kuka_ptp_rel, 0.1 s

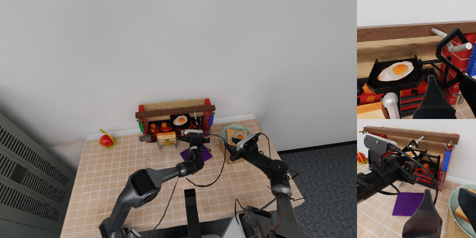R joints -25 54 -31 79 52 -95, 281 -244 265, 82 46 -33, 48 -87 -1, 42. L joints -61 125 -89 -72 -53 56, 420 -106 209, 97 -19 -14, -19 -98 -3, 36. Camera -121 14 939, 65 -4 -76, -10 -99 -3

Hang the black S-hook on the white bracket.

R: GRIP(41.6)
L: PTP_REL {A1 0.02, A2 -0.01, A3 0.07, A4 0.05, A5 0.00, A6 -0.04}
L: GRIP(30.6)
